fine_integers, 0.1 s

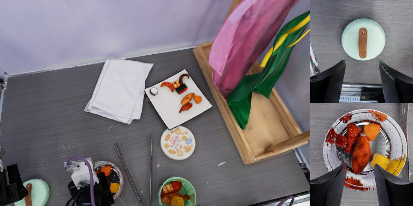R 207 171 68, 60 2 -80, 7 -100 3, 49. L 250 418 102, 29 1 -96, 5 -100 1, 57. Camera 147 2 769, 42 -10 -90, -22 -98 0
20658,17112,6835,29738,1173,9999,4924,24967,41782,10197,-31047,-806,-4586,5730

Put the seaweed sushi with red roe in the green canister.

20573,16702,11696,29741,1321,9964,4857,24969,41788,10211,-31039,-793,-4587,5760
